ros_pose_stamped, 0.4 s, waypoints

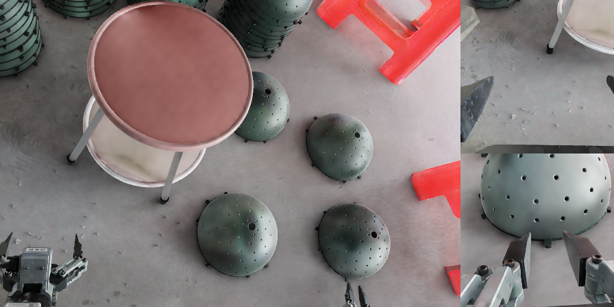R 119 -513 44, 82 -34 -47, -38 -93 1, 33. L 303 216 215, 80 -11 -59, -12 -99 2, 101. Camera 163 179 1028, 30 -36 -88, -15 -93 33
right_pose: {position: {x: 0.1195, y: -0.5127, z: 0.0442}, orientation: {x: 0.841, y: -0.163, z: 0.506, w: 0.101}}
right_gripper: {position: 0.0326}
left_pose: {position: {x: 0.3033, y: 0.2159, z: 0.2153}, orientation: {x: 0.889, y: -0.052, z: 0.453, w: 0.035}}
left_gripper: {position: 0.1014}

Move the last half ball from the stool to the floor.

right_pose: {position: {x: 0.1085, y: -0.5086, z: 0.1262}, orientation: {x: 0.842, y: -0.164, z: 0.505, w: 0.101}}
right_gripper: {position: 0.0602}
